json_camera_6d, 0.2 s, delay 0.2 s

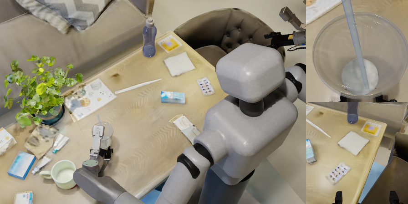R 472 -251 1631, -73 0 69, 46 -74 49, 70. L -217 203 1676, 6 -24 97, 100 8 -4, 44. Camera 1521, 0 -56 -83
{"right": {"position": [0.472, -0.251, 1.631], "rotation": [-0.508, -0.676, -0.534, 0.465, -0.737, 0.490], "gripper": 0.070}, "left": {"position": [-0.217, 0.203, 1.676], "rotation": [0.070, -0.968, -0.242, 0.996, 0.083, -0.042], "gripper": 0.044}}

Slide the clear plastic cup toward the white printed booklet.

{"right": {"position": [0.472, -0.251, 1.631], "rotation": [-0.508, -0.676, -0.534, 0.465, -0.737, 0.490], "gripper": 0.070}, "left": {"position": [-0.211, 0.185, 1.689], "rotation": [0.084, -0.966, -0.244, 0.993, 0.102, -0.065], "gripper": 0.044}}
